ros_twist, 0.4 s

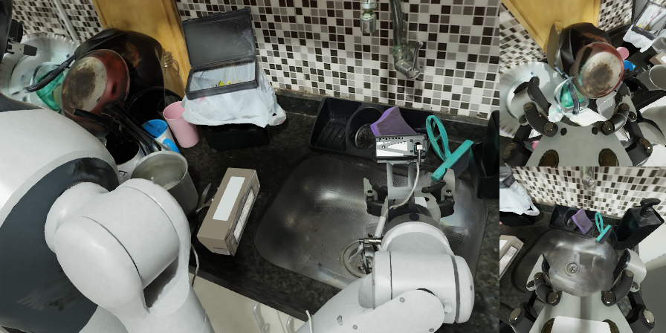R 354 -459 185, 90 34 -28, 36 -93 2, 121. L 357 445 335, 75 -31 -58, -39 -92 -1, 121. Camera -140 -598 731, 54 50 -68, 51 -83 -21

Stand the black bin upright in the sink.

right_twist: {linear: {x: 0.037, y: 0.090, z: 0.018}, angular: {x: -0.04, y: 0.10, z: 0.02}}
right_gripper: {position: 0.121}
left_twist: {linear: {x: 0.000, y: 0.000, z: 0.000}, angular: {x: 0.00, y: 0.00, z: 0.00}}
left_gripper: {position: 0.121}
